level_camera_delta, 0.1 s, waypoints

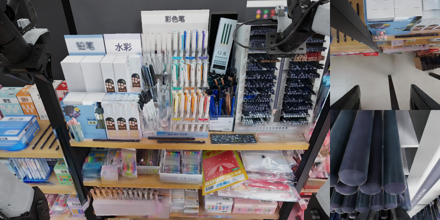R 335 272 702, 5 65 76, 100 -1 -6, 18. L -330 259 540, 3 90 44, 100 1 -8, 50. Camera 570, -2 56 83, 100 3 0

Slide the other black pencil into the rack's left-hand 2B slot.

R495485460500499501501 L580510510510533494473
